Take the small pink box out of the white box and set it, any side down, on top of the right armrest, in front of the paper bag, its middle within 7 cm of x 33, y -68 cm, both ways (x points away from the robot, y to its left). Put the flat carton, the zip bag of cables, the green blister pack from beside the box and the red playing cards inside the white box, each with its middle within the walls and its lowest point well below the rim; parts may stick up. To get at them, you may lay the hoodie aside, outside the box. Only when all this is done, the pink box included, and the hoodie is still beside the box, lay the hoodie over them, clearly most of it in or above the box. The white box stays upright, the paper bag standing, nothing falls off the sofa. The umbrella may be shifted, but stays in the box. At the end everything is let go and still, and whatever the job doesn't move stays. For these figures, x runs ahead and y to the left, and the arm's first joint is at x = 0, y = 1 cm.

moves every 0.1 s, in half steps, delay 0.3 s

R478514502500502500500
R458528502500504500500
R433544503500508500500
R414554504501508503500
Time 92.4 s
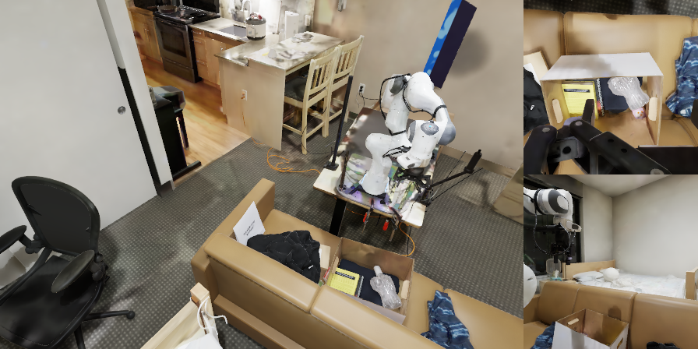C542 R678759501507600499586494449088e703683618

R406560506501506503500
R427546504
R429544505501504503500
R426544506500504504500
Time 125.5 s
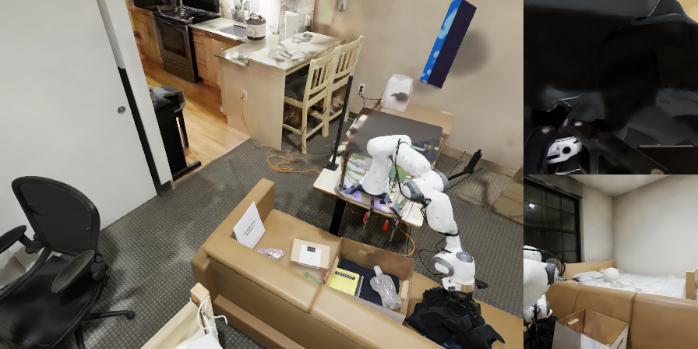C542 R757892410519590461547457423089e707765515

R496494498
R498494499
R498496499
hold
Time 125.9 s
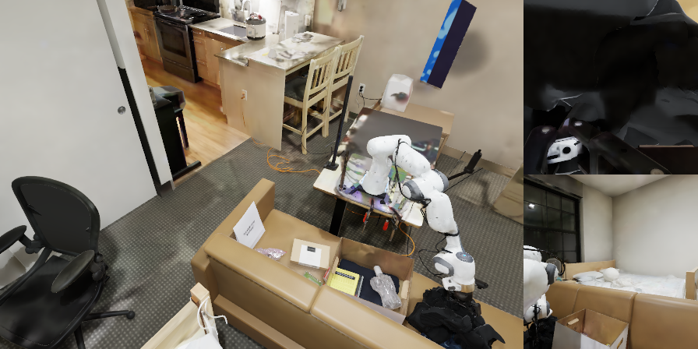C542 R757891410519590461547457423089e707764515

hold
hold
hold
hold
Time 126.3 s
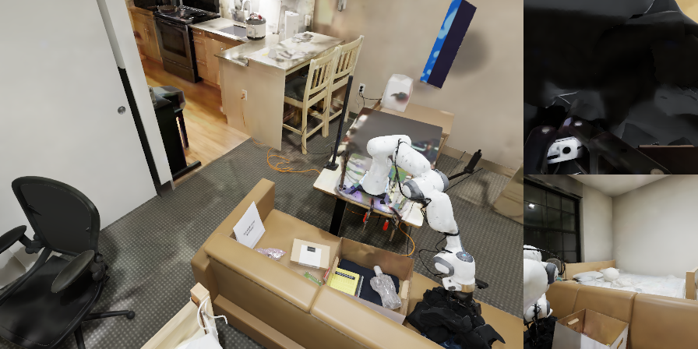C542 R757890410519590461547457423089e707764515

hold
hold
hold
hold
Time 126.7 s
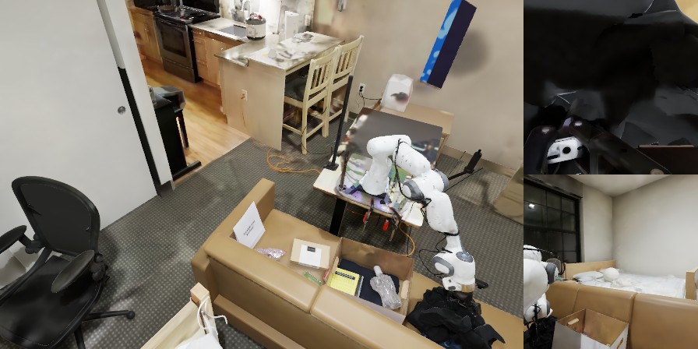C542 R757891410519590461547457423089e707764515

hold
hold
hold
hold
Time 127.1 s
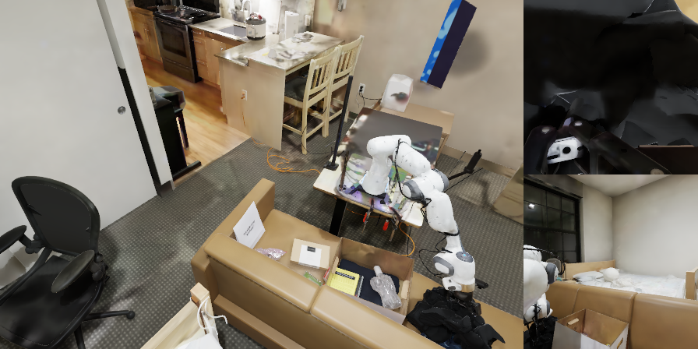C542 R757891410519590461547457423089e707763515

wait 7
R494476511
R490452519
R482410538
R472376553
R454354566
R437344575
R444384563503504504500
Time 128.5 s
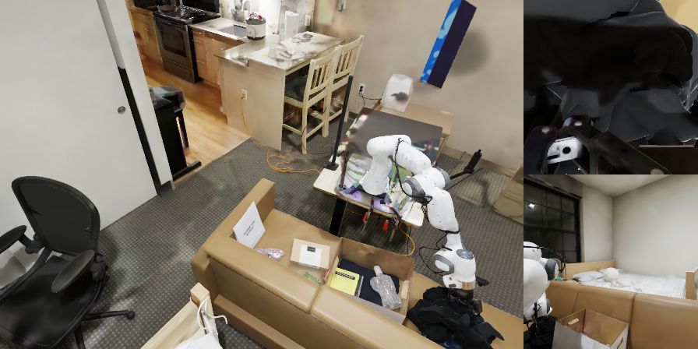C542 R757885412520590460547456424089e707757515

R426392562503494504500
R415396561502482505500
R396392555500472504500
R383386549497464505500
